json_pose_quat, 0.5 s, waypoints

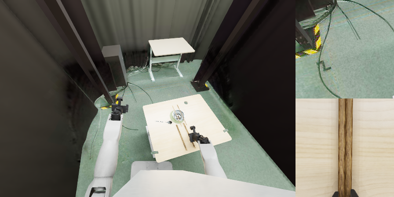R 400 -369 17, 48 12 -87, 23 -97 0, 10. L 590 295 274, 79 10 -61, 0 -99 -15, 89. Base. Camera 159 59 999, 57 0 -82, 0 -100 1
{"right": {"position": [0.400, -0.369, 0.017], "rotation": [0.032, -0.960, -0.114, -0.253], "gripper": 0.010}, "left": {"position": [0.590, 0.295, 0.274], "rotation": [0.069, -0.896, 0.032, -0.437], "gripper": 0.089}, "base": [0.000, 0.000, 0.000]}

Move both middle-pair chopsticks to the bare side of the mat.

{"right": {"position": [0.540, -0.425, 0.039], "rotation": [0.031, -0.962, -0.106, -0.250], "gripper": 0.000}}
